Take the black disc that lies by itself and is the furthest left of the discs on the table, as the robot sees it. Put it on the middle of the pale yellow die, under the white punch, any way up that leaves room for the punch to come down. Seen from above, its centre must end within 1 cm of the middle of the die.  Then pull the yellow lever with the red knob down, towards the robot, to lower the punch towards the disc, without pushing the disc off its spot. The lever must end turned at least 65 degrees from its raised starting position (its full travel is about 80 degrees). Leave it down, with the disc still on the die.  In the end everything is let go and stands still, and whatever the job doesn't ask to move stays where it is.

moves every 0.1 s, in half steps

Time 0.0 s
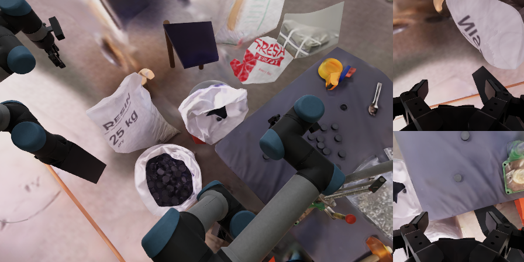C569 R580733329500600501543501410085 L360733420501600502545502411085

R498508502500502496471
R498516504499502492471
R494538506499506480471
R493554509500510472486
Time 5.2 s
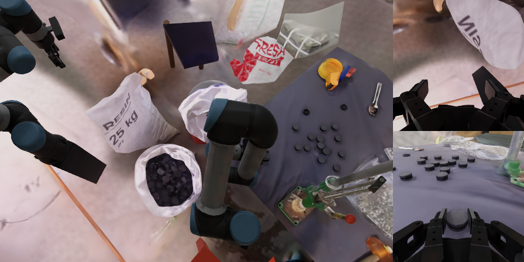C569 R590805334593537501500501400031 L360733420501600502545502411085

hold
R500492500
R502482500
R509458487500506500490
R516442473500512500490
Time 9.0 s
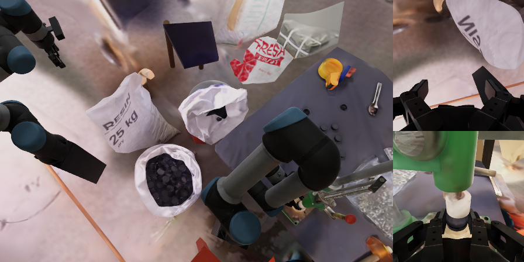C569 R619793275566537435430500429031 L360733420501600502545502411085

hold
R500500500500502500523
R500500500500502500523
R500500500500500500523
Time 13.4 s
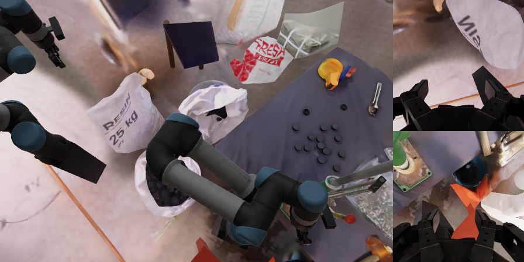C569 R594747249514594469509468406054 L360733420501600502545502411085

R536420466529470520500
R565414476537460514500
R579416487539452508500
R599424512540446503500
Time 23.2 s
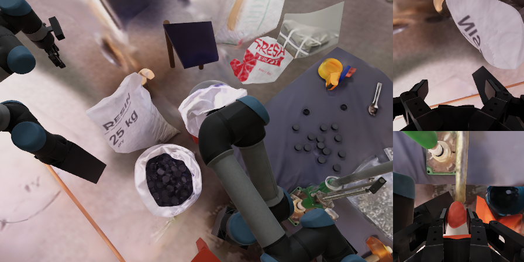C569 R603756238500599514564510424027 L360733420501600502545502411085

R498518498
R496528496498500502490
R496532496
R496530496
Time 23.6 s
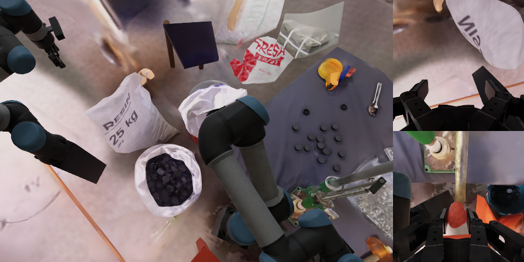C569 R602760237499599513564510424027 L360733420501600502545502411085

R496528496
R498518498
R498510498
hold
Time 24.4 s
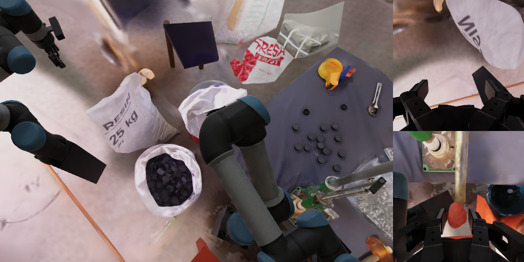C569 R602763237500599513564510424040 L360733420501600502545502411085

R500502500500500502526
R500502500500500502514
hold
hold
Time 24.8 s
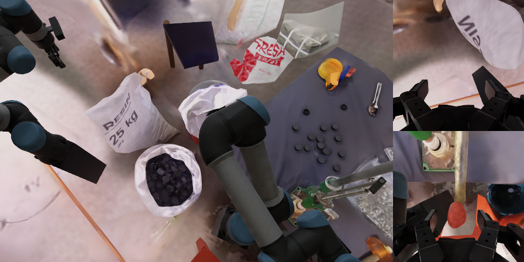C569 R602763237499599513564511424060 L360733420501600502545502411085

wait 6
R500490500
R500482500
R500458500
R500440498
R500424498
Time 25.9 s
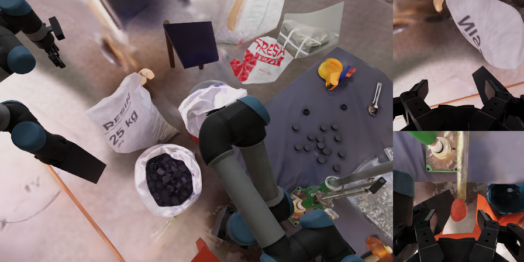C569 R602755237498599513564511424060 L360733420501600502545502411085

R500424498
R500442500
R500460500
R500484500
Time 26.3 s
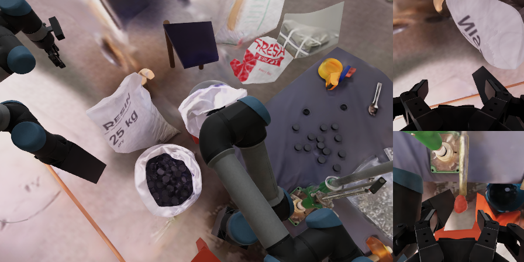C569 R602746237499599513564511424060 L360733420501600502545502411085

R500492498
hold
hold
hold
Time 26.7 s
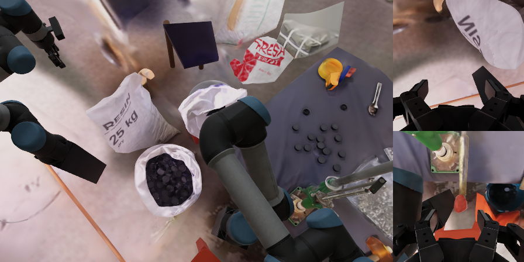C569 R602746237499599513564511424060 L360733420501600502545502411085

hold
hold
hold
hold
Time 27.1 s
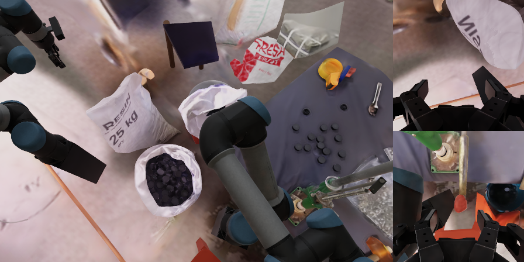C569 R602746237499599513564511424060 L360733420501600502545502411085

hold
hold
hold
hold
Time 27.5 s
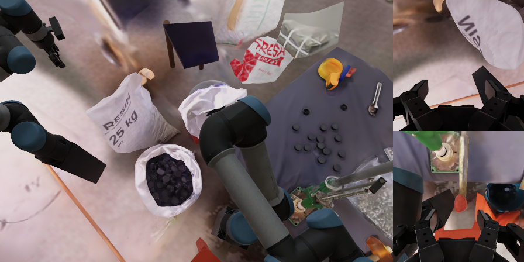C569 R602746237499599513564511424060 L360733420501600502545502411085

done
